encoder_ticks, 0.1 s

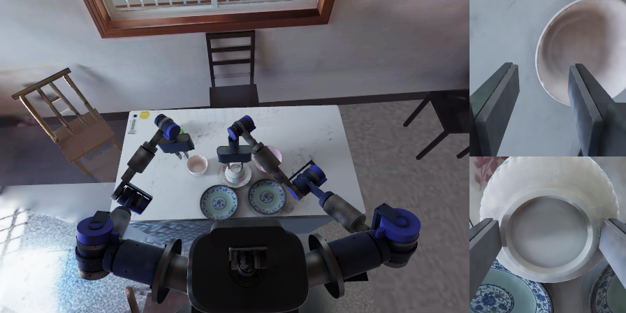R joints 157 -105 -107 -38 11 104 39, 509 23 112, 1 -1 -100, 0 -100 1, 58. L joints 40 75 -60 -77 -43 108 -45, 565 285 133, 0 -14 -99, 0 -99 14, 29. Camera -159 18 1399, 49 0 -87, -3 -100 -2
3830,852,835,1612,2168,3229,2491,58,2503,2899,1364,1178,1555,3279,1535,29

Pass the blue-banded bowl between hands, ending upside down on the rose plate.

3826,857,835,1613,2171,3220,2483,52,2510,2899,1364,1176,1558,3273,1536,29
